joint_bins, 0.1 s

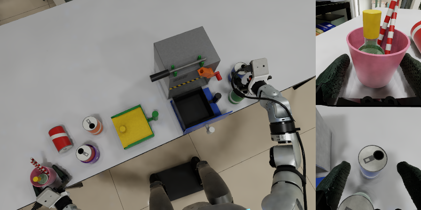R joints -31 -42 -8 25 34 51 5, 410 -333 100, 79 -11 -60, -13 -99 1, 73. L joints -13 36 40 57 -14 -19 -24, 302 453 22, 89 43 -18, 44 -90 1, 74. Camera 175 81 869, 28 -10 -96, -33 -94 0

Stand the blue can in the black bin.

123 129 131 140 124 120 132 255 129 127 128 125 128 130 130 255
